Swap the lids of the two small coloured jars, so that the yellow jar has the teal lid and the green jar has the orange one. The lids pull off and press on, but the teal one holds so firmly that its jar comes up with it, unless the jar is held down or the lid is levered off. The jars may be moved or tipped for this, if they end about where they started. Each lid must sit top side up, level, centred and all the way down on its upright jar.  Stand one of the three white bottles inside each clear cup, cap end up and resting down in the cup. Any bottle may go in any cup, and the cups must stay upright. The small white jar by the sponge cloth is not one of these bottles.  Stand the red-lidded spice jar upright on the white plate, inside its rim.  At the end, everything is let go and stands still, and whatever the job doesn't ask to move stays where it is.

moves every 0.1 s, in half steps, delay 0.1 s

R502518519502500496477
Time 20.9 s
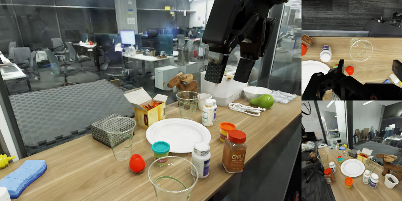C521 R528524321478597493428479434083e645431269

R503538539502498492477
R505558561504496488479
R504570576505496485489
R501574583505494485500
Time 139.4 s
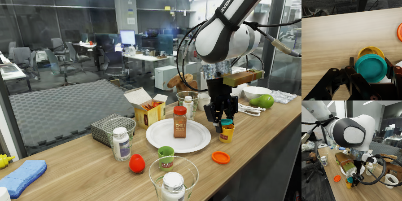C521 R561584392516596477416501447050e596447323

R492498494
R492498494
R492498494
R494498495
R494498495
R494498495
R496498496
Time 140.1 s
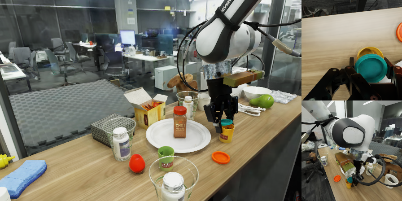C521 R561584391515596478415501447050e596447323

R496500496
R499500493
R504498488
R505498485
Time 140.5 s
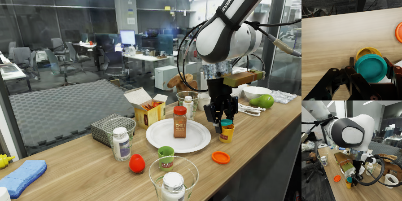C521 R561584391515596478415501447050e597447323

R507498481
R507498481
R507498481
R507498486
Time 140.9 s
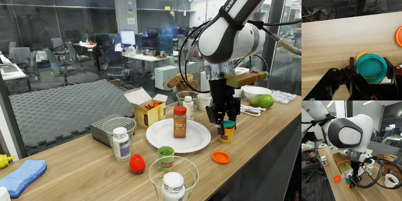C521 R562584389514596477415500447050e598446322

R505498489
R504504491
R505512489
R507522486
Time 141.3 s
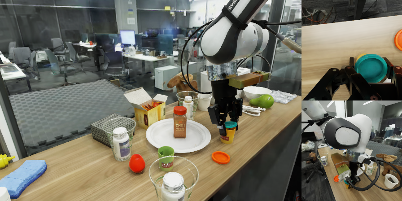C521 R563585387514596478415500447050e598445321

R509530482
R511536479
R513548473
R518556469
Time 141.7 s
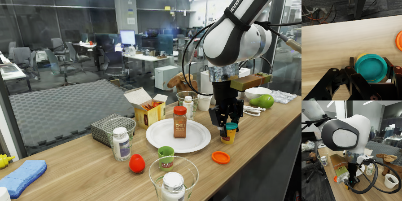C521 R563585387513597479415500447050e599444321

R521566463
R522570462495500497490
R522572462493500496490
R521568463493500496490
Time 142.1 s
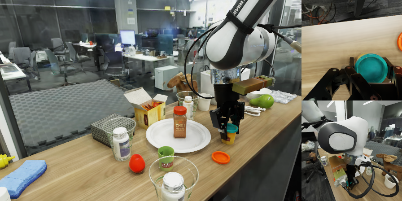C521 R563587386512597481415500448050e599444320

R521568463491500496490
R515554474491500496490
R509538482492500494490
R504524493492500494490
R497508501492500494490
R497508501492500494490
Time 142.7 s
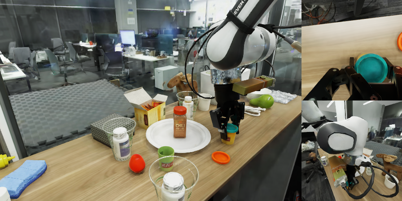C521 R563587386511598481415500448050e599444320

R497510501492500494490
R498510504494500495490
R498510504494500495490
R498510504494500495490
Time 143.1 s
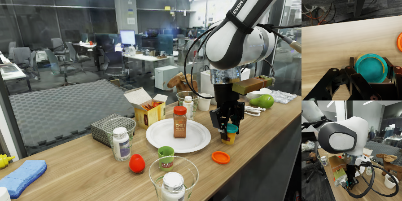C521 R563587386512597480415500448050e599444321

R498510504494500495490
R498510504494500495490
R498510504494500495490
R498510504494500495490
R498510504
R499510502
R499510502
